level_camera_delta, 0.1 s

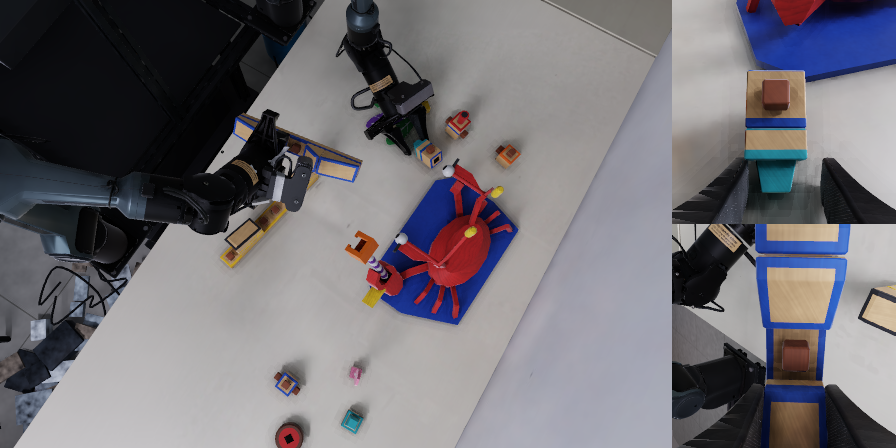R -94 753 294, 30 71 63, -28 70 -66, 31. L 164 946 378, 51 53 -68, -80 -1 -60, 42. Camera 964, 0 98 21, 100 0 0

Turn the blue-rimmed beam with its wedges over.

R501493501515516507469 L487447499489507488501
